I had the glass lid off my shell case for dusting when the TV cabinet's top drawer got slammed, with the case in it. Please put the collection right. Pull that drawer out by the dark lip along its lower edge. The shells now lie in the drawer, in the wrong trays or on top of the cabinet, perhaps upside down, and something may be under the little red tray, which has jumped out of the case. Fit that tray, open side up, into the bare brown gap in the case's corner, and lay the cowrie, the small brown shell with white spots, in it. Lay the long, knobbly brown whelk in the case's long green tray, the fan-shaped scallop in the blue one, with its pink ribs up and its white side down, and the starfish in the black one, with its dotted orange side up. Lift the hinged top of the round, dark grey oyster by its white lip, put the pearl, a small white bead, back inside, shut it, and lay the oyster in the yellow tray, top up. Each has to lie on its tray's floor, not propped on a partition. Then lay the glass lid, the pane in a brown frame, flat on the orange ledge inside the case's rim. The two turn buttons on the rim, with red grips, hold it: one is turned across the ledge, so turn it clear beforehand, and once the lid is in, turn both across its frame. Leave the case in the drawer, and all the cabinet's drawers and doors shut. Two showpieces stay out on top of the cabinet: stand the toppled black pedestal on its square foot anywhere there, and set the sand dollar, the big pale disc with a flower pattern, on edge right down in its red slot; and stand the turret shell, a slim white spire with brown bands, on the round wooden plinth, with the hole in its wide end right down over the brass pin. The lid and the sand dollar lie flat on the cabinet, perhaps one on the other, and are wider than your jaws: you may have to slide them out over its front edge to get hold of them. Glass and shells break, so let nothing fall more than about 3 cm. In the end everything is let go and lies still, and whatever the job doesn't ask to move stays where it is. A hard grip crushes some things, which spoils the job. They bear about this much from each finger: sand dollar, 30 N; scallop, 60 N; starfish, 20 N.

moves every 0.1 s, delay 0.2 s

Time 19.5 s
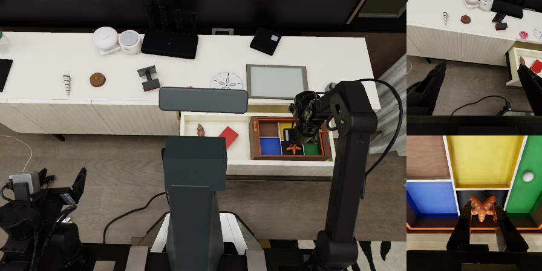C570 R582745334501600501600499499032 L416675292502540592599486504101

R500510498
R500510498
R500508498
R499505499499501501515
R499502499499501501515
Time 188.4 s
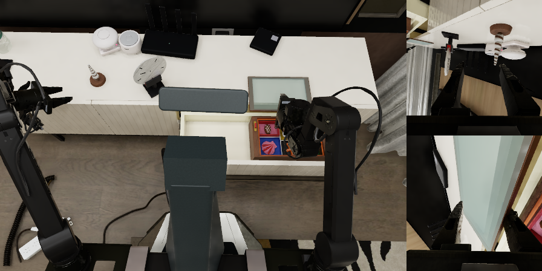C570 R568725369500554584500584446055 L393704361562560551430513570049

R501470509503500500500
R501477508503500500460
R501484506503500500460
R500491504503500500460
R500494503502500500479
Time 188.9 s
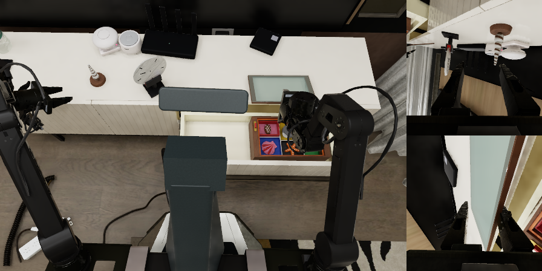C570 R569718370501553585500585447021 L393704361562560551430513570049

R500496502501500500492
R501501499499500500495
R501501500499500500494
R500501500500500500495
hold
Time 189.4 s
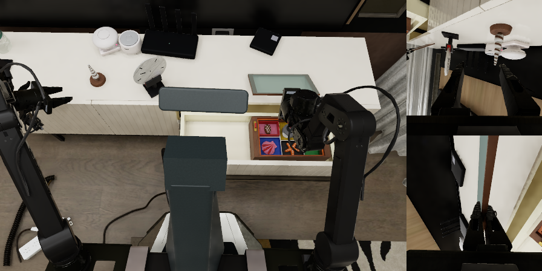C570 R569714372501550586500586450007 L393704361562560551430513570049

hold
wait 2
R500489500
R500477499
R502473491499500500495
R503469486500500500495
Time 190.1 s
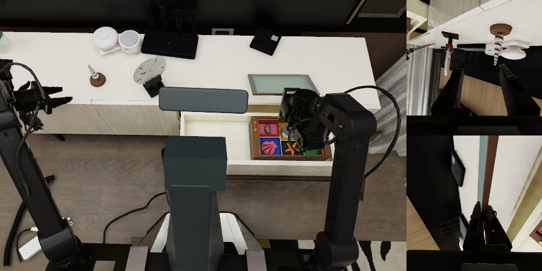C570 R569714371501553585500585447007 L393704361562560551430513570049

R504475478501501500495
R505481473501501500495
R506488469500501499495
R507492468499501499495
R507493469498501500495
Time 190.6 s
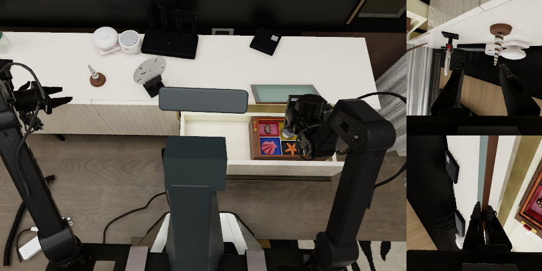C570 R571711357502559580502580440007 L393704361562560551430513570049

R508494470498501499495
R506493482
R506496484498501499494
R507498484497501499495
R507495485499501499495
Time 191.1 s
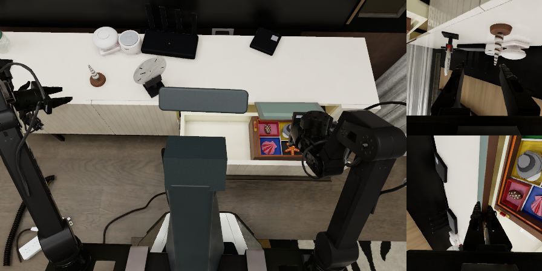C570 R573712343503565576502576435007 L393704361562560551430513570049

R505493491501501500495
R506494496500501499495
R507495498499501499495
R507494500499502499495
R506493503500502500495
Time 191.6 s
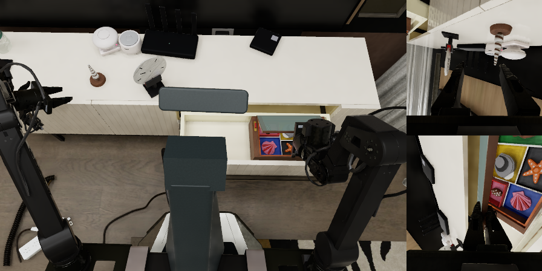C570 R576714335505572569503569427007 L393704361562560551430513570049

R506493504501501500495
R506493503501501499495
R506494502500501499495
R504493504
R502492507503501500495
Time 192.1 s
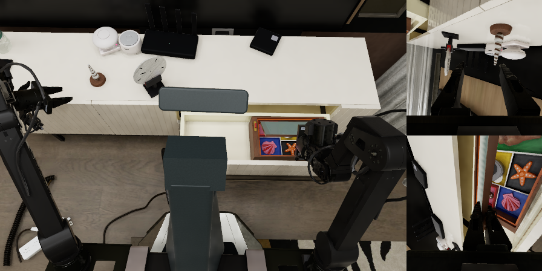C570 R578715333507576564502564423007 L393704361562560551430513570049

R500492507504500500495
R500492507504500501495
R500492507504500501495
R500493506503500500495
R500494505
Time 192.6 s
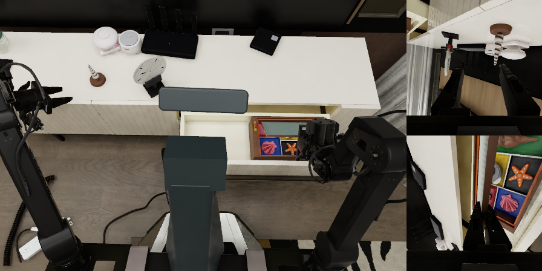C570 R579715333507576565502565424007 L393704361562560551430513570049

R500495504
R500497502
hold
hold
hold
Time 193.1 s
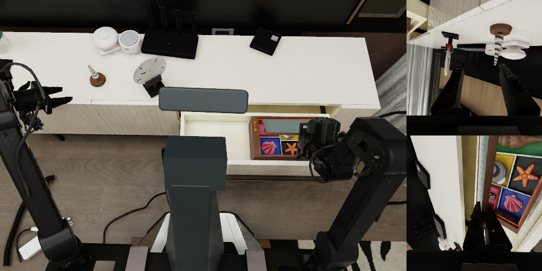C570 R579713335507574566502567425007 L393704361562560551430513570049

hold
R499504500
R499507500
R498510499500501500495
R498513497
R498513496
R499510496
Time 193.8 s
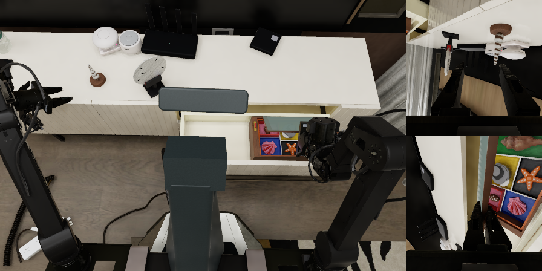C570 R579714336509572569502569427007 L393704361562560551430513570049

R496507496
R494504498
R492503498
R492503498
R491503498
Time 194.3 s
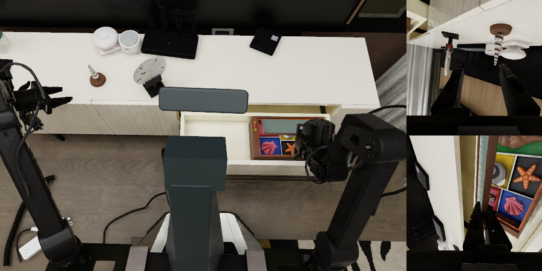C570 R577717335509573567502568426007 L393704361562560551430513570049

R491503498
R495504501499498502495
R500506503499498503495
R502507504499497504495
R503506505500497503495
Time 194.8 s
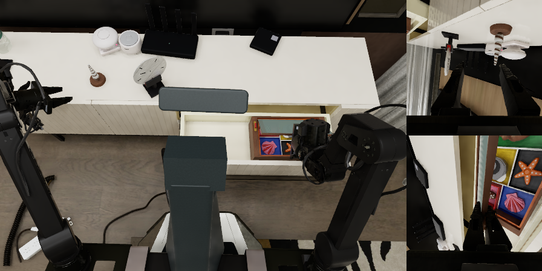C570 R576717336507574567501567426007 L393704361562560551430513570049

R502505504500498503495
R502505504499498503495
R502506504499498503495
R502505503
R501504501
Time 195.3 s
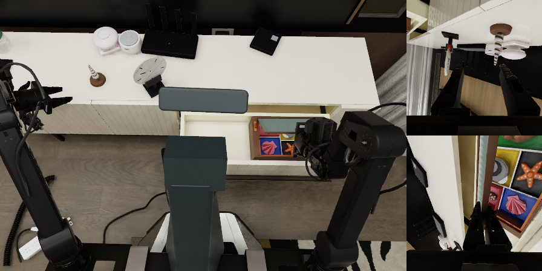C570 R577719338502574567501567426007 L393704361562560551430513570049

R499503500
R498502500
R498502500
R499502500
hold
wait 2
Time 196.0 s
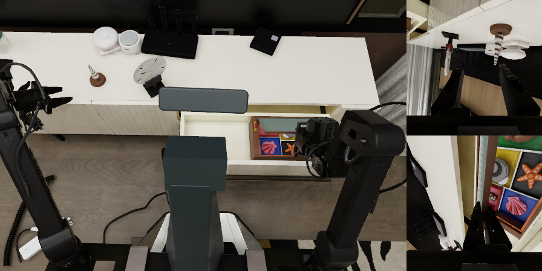C570 R577719338501574567501567426007 L393704361562560551430513570049

hold
R501498503500500500515
R503496506500499500515
R504503499493500500530
R506511491487501499521
R504517488484501498526
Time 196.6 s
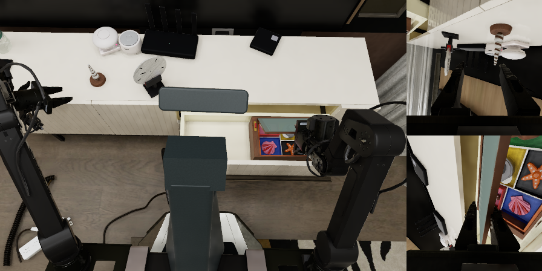C570 R577720339499576565502565424029 L393704361562560551430513570049

R504519488484501498516
R503521489485500498513
R502522489485500499506
R503522490486501499500
R503521492488501499500
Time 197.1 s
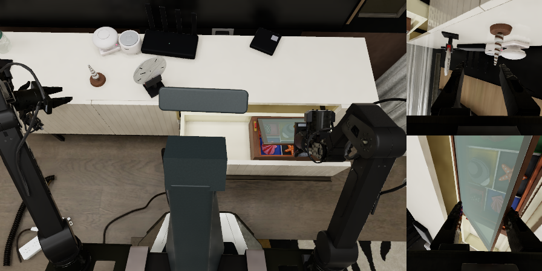C570 R578728335499589545502545411060 L393704361562560551430513570049

R502519493489500499500
R502517493491500499500
R502513495493501499500
R502508495495501499500
R502503494
